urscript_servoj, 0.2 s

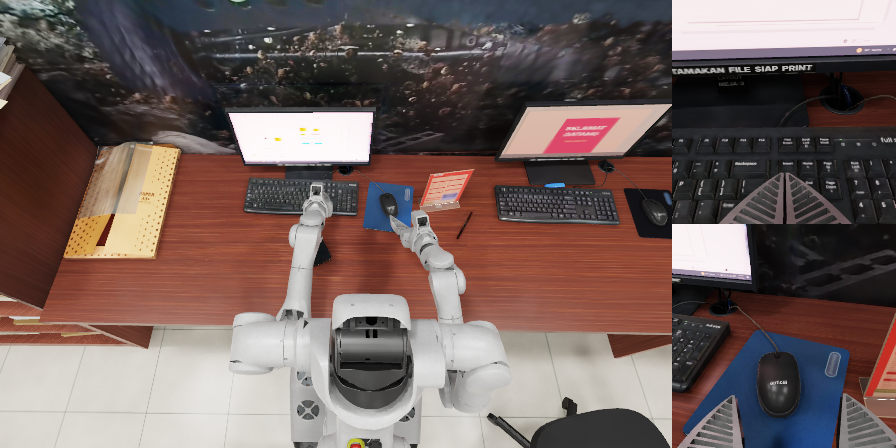R joints -69 -6 -4 -143 -1 -68 9, 521 -160 111, 80 18 -57, 22 -98 0, 78. L joints 46 -6 8 -110 1 65 7, 647 136 54, 76 -3 -64, -5 -100 0, 0. Camera -140 40 1302, 47 3 -88, 2 -100 -2
servoj([-1.2088, -0.1060, -0.0636, -2.4916, -0.0144, -1.1795, 0.1615]) # right
rq_move(89) # right
servoj([0.8038, -0.1036, 0.1461, -1.9239, 0.0114, 1.1291, 0.1295]) # left
rq_move(255) # left

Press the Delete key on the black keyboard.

rq_move(84) # right
servoj([0.7988, -0.1044, 0.1466, -1.9142, 0.0099, 1.1196, 0.1278]) # left
